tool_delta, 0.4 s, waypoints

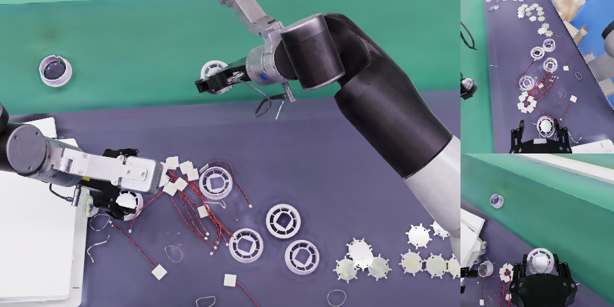R -20 881 361, -48 84 23, 77 29 56, 57. L -155 881 177, 46 89 -1, -18 8 -98, 69. Camera 976, 0 97 25, 100 0 0

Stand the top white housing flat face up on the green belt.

R521513543474486485490 L470519511492468497501
